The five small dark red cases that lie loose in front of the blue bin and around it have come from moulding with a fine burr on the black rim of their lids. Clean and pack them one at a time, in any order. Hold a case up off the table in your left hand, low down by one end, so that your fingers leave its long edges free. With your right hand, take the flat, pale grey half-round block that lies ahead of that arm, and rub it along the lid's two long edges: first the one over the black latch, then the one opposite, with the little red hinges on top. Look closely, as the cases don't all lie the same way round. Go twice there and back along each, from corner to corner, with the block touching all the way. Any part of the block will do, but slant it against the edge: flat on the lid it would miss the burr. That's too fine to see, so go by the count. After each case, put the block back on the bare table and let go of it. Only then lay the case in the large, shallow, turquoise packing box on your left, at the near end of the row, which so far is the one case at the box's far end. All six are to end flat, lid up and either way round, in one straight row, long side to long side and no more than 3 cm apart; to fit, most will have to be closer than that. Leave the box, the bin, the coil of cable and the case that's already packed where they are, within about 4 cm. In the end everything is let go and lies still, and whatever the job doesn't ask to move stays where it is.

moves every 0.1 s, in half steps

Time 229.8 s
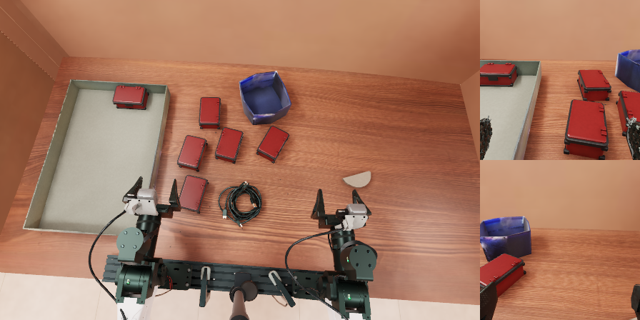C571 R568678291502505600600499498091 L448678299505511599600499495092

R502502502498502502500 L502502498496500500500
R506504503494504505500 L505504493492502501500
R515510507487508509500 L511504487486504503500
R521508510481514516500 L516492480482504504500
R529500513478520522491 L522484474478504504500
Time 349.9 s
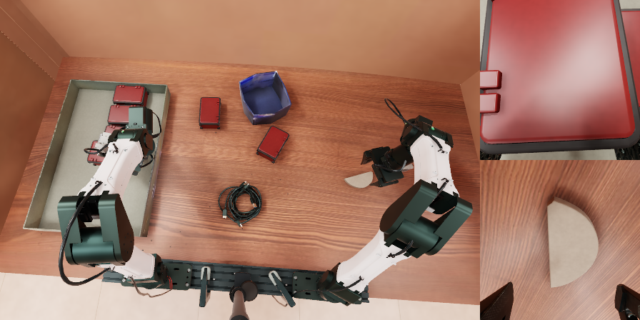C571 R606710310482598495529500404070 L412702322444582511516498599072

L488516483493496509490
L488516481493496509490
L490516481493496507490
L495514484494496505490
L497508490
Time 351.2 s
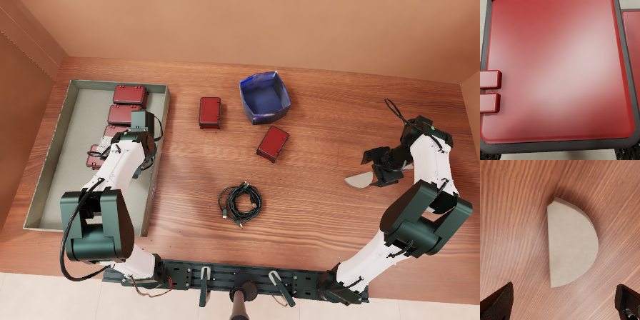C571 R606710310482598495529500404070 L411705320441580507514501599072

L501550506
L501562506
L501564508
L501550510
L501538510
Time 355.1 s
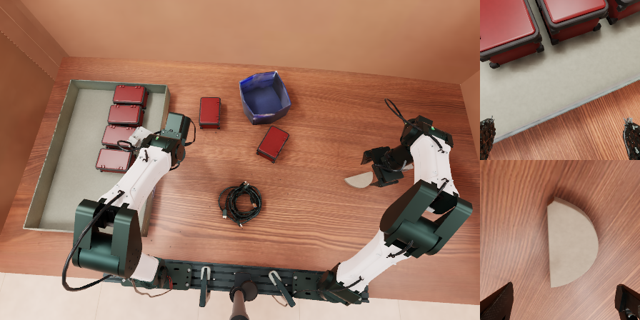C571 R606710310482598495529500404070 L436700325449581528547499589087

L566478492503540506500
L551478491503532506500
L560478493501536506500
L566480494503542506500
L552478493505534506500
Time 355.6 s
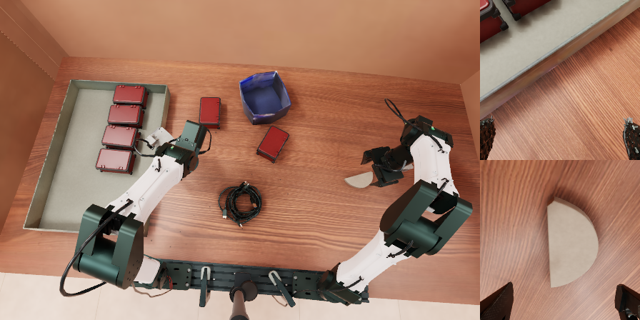C571 R606710310482598495529500404070 L449701325456581538566501575087

L556476493503536506500
L564472496505540506500
L554472497506534503500
L558472495506536503500
L566472496506540503500
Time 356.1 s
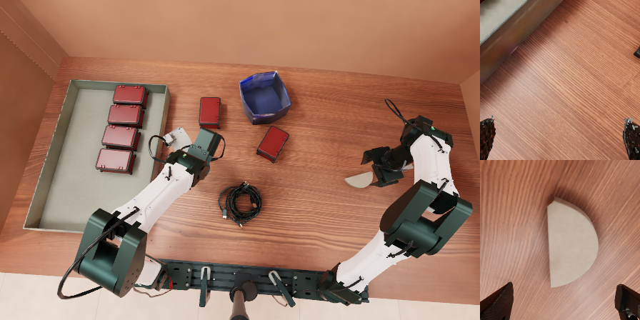C571 R606710310482598495529500404070 L461701326466581548582501558087

L554472495506534503500
L558472495505536506500
L566472494505542506500
L556472495506534503500
L560472497506538503500
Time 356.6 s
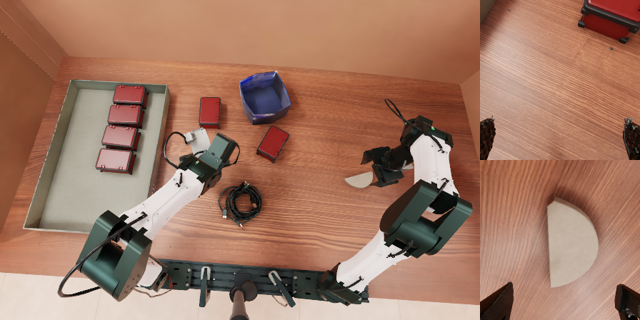C571 R606710310482598495529500404070 L475701326478581555593501537087

L568472498506540503500
L556474497506534503500
L564474496504538504500
L572474502506542501500
L562474502506534501500
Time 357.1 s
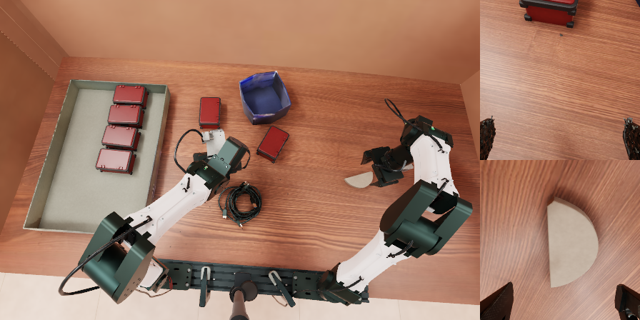C571 R606710310482598495529500404070 L488700325491580559599501514087

L568474502506538501500
L579472505506542501500
L569470508506536501500
L575470507506538501500
L583470507508542501500
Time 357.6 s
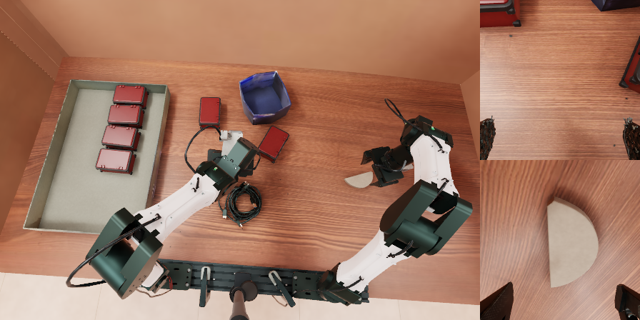C571 R606710310482598495529500404070 L500700325504581559600502491087

L571468506508536499500
L575468503508540499500
L583468505508542499500
L573468506508536499500
L569478504506534499500
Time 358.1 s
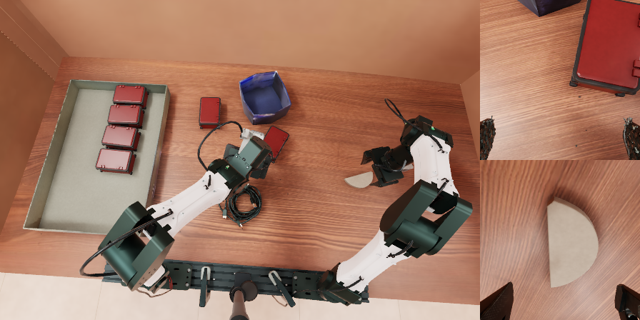C571 R606710310482598495529500404070 L513700325518581556595502468087

L563482506508532499500
L563484508508530499500
L551490506508524499500
L541490508508518497500
L533490509506512497500
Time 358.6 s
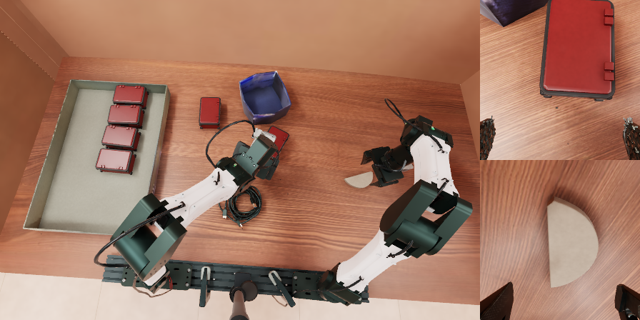C571 R606710310482598495529500404070 L521703326525581554589502455087

L529490509506510497500
L529486509508508497500
L525484510508506497500
L523484510508504497500
L521484510508504497500
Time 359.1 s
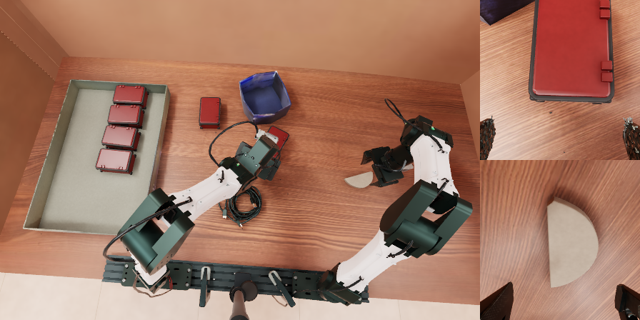C571 R606710310482598495529500404070 L523707326526581553588502453087

L519482510508504497500
L517476509508504495500
L515474507508502495500
L513474507506502497500
L512476505506502497500
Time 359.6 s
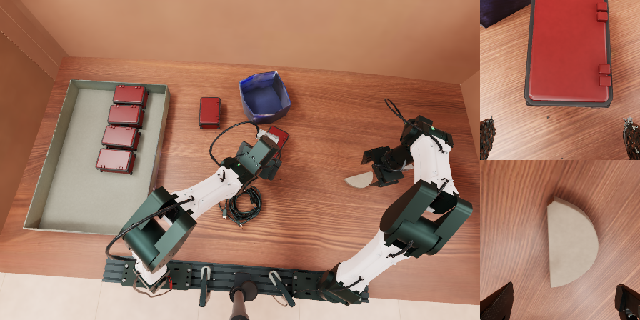C571 R606710310482598495529500404070 L524707327527580553588502452087

L512474505506502497500
L510476503506502497500
L508480503
L504484502
L504484502
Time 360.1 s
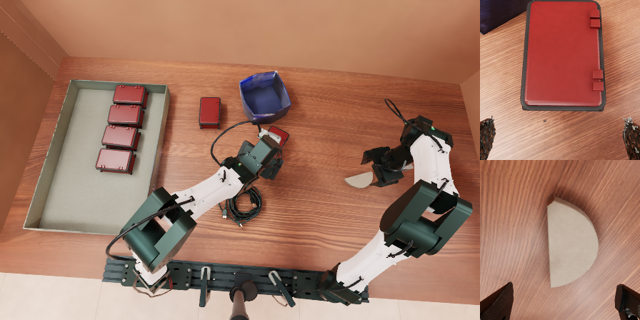C571 R606710310482598495529500404070 L525706327528580554587502451087

L502486502
L500488502
L500490502
L500490502
L500490502
L500492502
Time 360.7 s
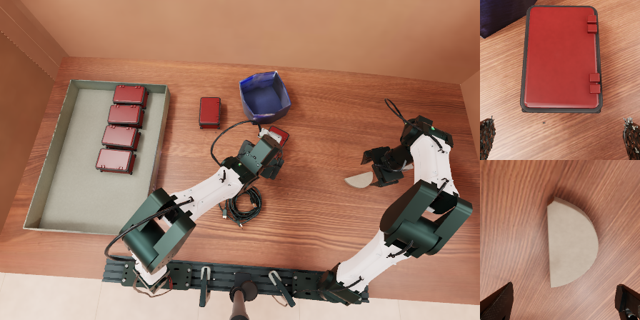C571 R606710310482598495529500404070 L526705327529579554587502451087

L498496500
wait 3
L498504500
L498504500
L498504500
L498504500
L498504500
hold
R500504498 L500510502
R500510496 L500518504
R499526490 L505538510
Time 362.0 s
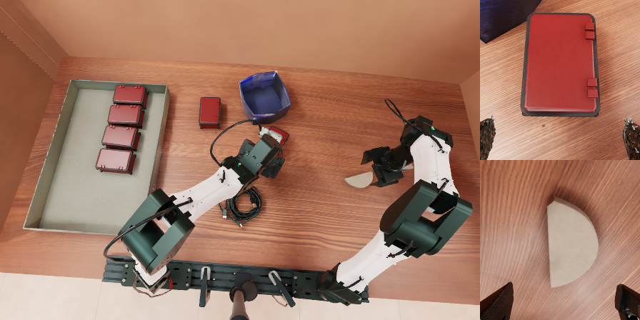C571 R606711311482598495529501404070 L526703328530577556587501451087

R497540484 L507560511
R492552479 L507590511495500507500
R492556477494498503500 L503608508491500511500
R492550481494498503500 L501598506491500509500
R492546483494498505500 L498578504493500507500
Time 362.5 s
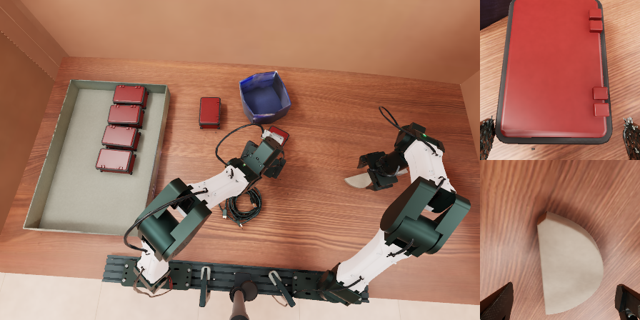C571 R606719310483598496528501404070 L529714331530577556587501451087

R495534484 L498556502496500504500
R495526486 L498546500496502504500
R495518486 L496542498495500507500
R493516489 L493542495493500507500
R493514489 L494538497495500507500
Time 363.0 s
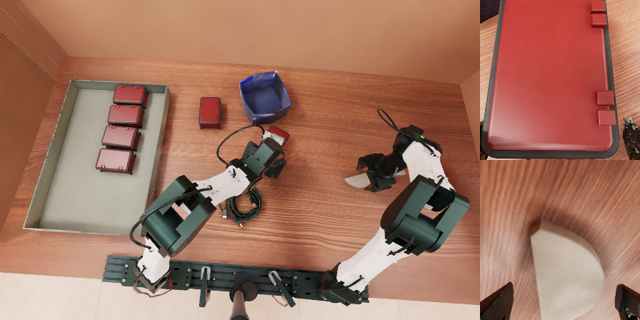C571 R606721309482598495528500404070 L530717331531577556587501451087

R493514489 L494534497494500505500
R493514489 L494534497494500505500
R493512491 L494536497494500505500
R497506494 L496530496494500505500
L498516498
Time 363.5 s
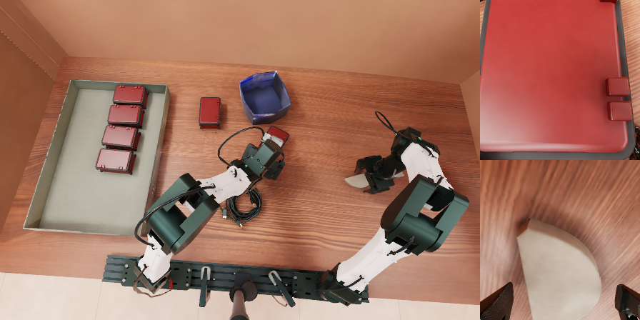C571 R605723308481598494529499404070 L529721331529579554587502451087

L500504500
hold
hold
hold
R498500500500500500460 L500500502500500500460
R500500500500500500460 L500500502500500500460
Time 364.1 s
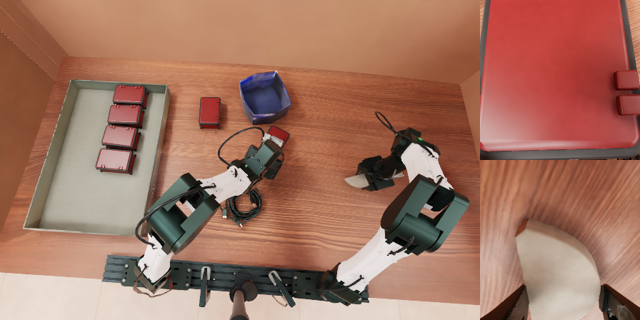C571 R605723308481598494529500404047 L529721331529579554587502451072

R500500500500500500460 L500500502500500500460
R500500500500500498460 L500498502500500500460
R500500500500500498460 L500498500500500500460
R500500500500500498460
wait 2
R500490500 L500488500
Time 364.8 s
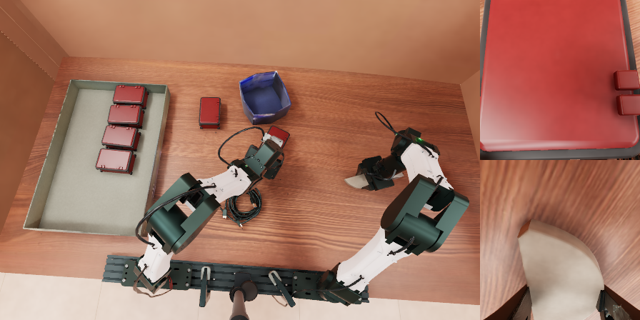C571 R605723308481598494529500404045 L529721331529579554587502451072

R500480500 L500478502
R498454500 L498452500
R494430505 L496426498504502500490
R479404510509500493490 L487404489512504505490
R468384525521498486490 L485386487523506506490
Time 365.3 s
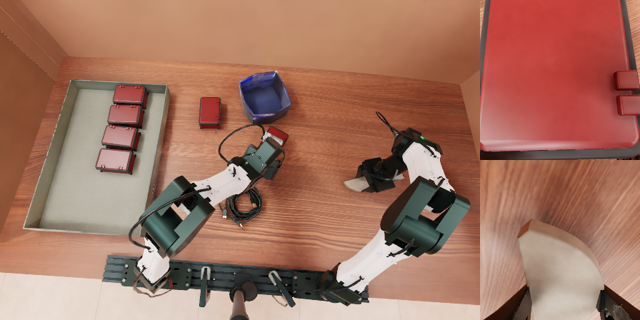C571 R602717305479597490529497404045 L527716329525582552586505449072

R446388525523496484490 L480394484529508511490
R429410514519494486490 L468420475532508519490
R424436501511496489490 L458456460526510526490
R423446495509498489490 L454474456525510530490
R425446497511500489490 L454470462529508530490
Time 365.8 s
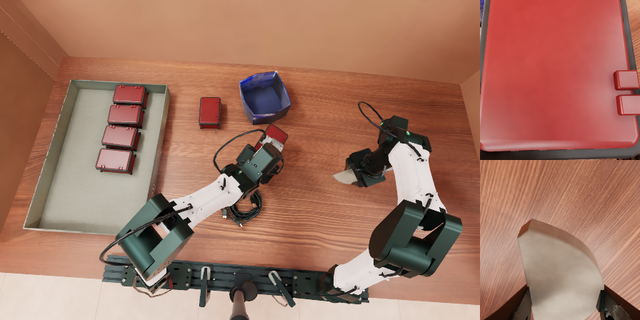C571 R587704307486599498536504407045 L522705324520576562581523445072

R423442497513500487490 L459462464531508527490
R450454498513502489490 L468464475526506520490
R450456498513502489490 L466468475524506520490
R446454497513502489490 L461470471526506522490
R428448498513498489490 L457472464528508526490
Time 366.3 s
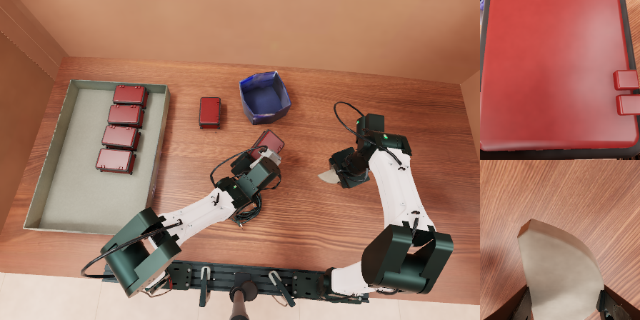C571 R574697306491600503540507409045 L516702319515570570573541444072

R450454500513502491490 L467474473524504518490
R451456496511502489490 L465474473524504520490
R447456493511502489490 L461476469524504522490
R429448492513500487490 L454476462526506526490
R453456494511502491490 L464476475522504518490
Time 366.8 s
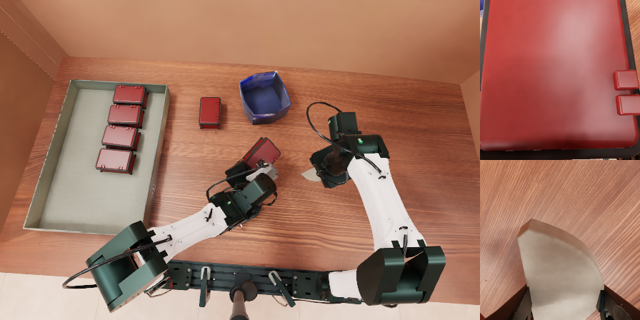C571 R560692306495600508545510411045 L511699313510563577563556446072

R453452496513504491490 L462478475524504518490
R448446499515504489490 L459480471526506520490
R430436500519500488490 L454482460526508526490
R453438508519504492490 L463482471520504520490
R455436512521504492490 L463484473522502520490
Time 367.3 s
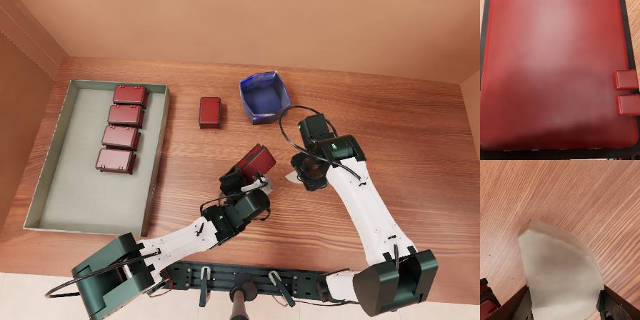C571 R548688303500599511549509413045 L507698308508554583552569450072

R447432509521504490490 L459486471524504522490
R428428508523500490490 L452490462526506526490
R453440510520504494490 L459490471522502520490
R455448510517504492490 L462490475520502520490
R446450507515502491490 L462490475520502518490
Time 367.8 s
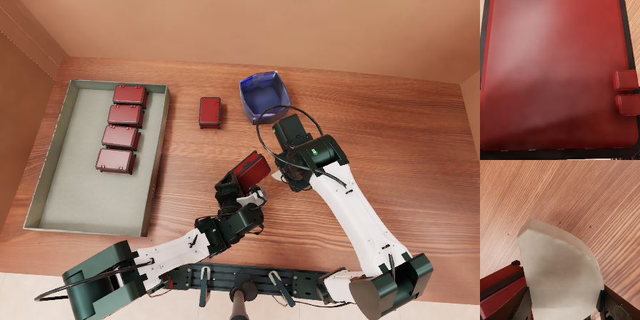C571 R536680303505598517553512416045 L502697303507546589540580456072

R424446507517498490490 L459492470522502520490
R449456511516502495490 L466492477517500515490
R451462508514500495490 L470492483515498513490
R442466505513496493490 L473492486513498509490
R426466503513492493490 L475492486513500507490
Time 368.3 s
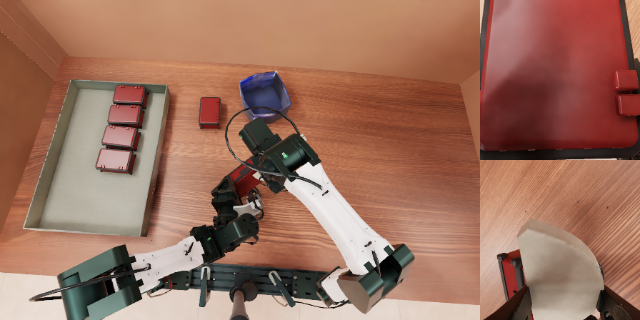C571 R522675302507597522559514420045 L499697300506539592532586461072

R432476502510492495490 L477494488508498503490
R446484503508494495490 L481494490506498501490
R458488502508494495490 L485494491506498499490
R464488501506494497490 L485496491
R476482504508498499490 L485496491
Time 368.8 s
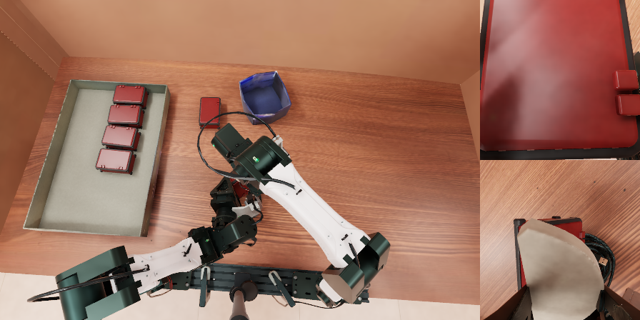C571 R512677301508597522564512424045 L498697299506538592530588462072

R480484506506498497490 L485496491
R484488503506498497490 L488494495
R482492504506498497490 L494496499
R484492501506498497490 L496498498
R486492501
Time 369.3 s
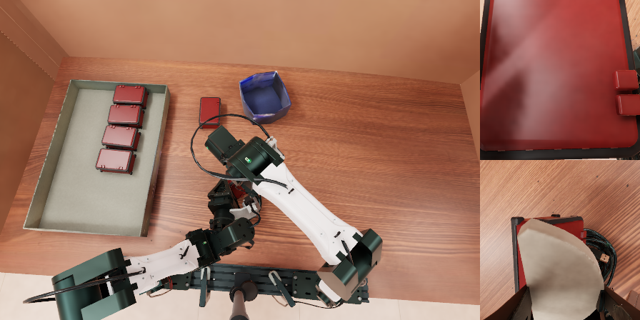C571 R510678300509597521566510426045 L496696299505536593530588464072

R486492503504498498490
R488492503
R490490505
R492484505506500499490
R492484505506500499490
R492484505506500499490
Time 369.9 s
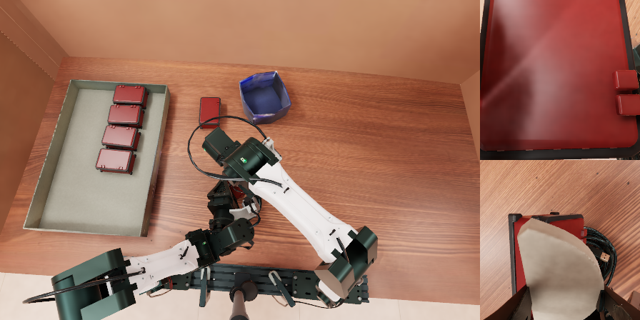C571 R509680300511597520567508426045 L496696299505536593530588464072

R493482507506500499490
R493480507508500501490
R497484506506502499490
R500490502
R500492502
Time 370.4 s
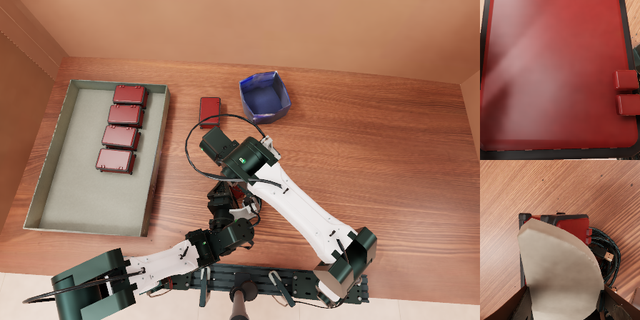C571 R508677300510597523567510426045 L496696299505536593530588464072

hold
hold
hold
hold
R481520490502492496490 L502498502501504510490
R462538481503484494490 L504496502502508518490
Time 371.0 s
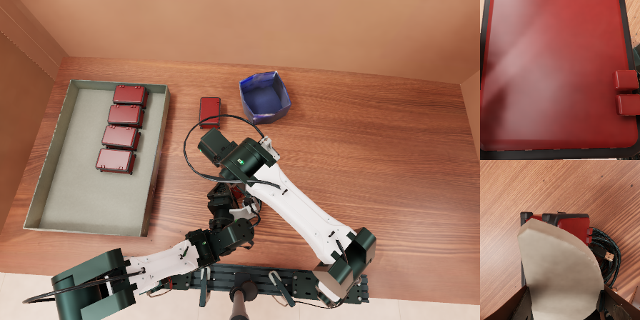C571 R506677300511596525568511428045 L496697299505536593529589464072

R490538497501494492490 L504496502501506514490
R532534517497508492490 L504496502501502506490
R557530535494520497490 L508492503502500496490
R576528545494526497490 L508492503501496490490
R574522542494524499490 L508492503501496488490
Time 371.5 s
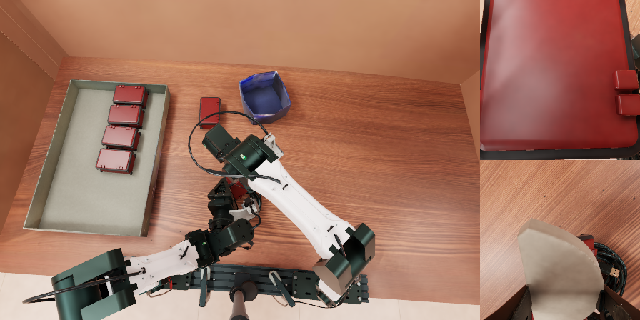C571 R512680305515595526563511423045 L496697298505536593526590464072

R574520538494524499490 L506494503499494486490
R575518535494524499490 L506496503499494484490
R573518532494524499490 L506496503499494484490
R552518519496516498490 L504500502497496490490
R531518509496508498490 L502504500495498494490
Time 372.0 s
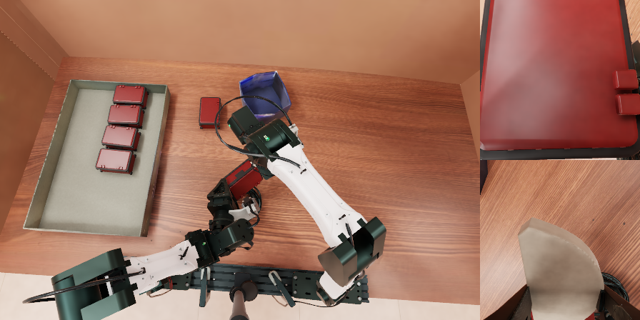C571 R524680312518596523552511415045 L496697298506537593532587463072

R493518489496496498490 L504494504500498498490
R465516473496486498490 L507482507506498497490
R444518459496478498490 L507482509506500501490
R431518450496474498490 L507484507505502508490
R435518448494474499490 L505486508505502510490
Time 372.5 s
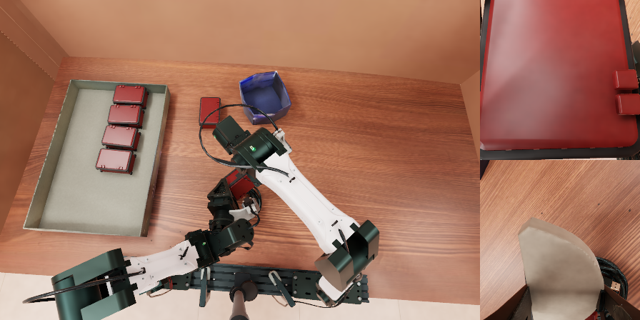C571 R514680307516595526561511422045 L496697298506537593530588463072

R439518445494476499490 L505488506505502512490
R441518443494476499490 L503490506503504516490
R449518448494478499490 L503492506503504516490
R471518464494486499490 L502498502499504514490
R484518475492492501490 L502504500497504514490
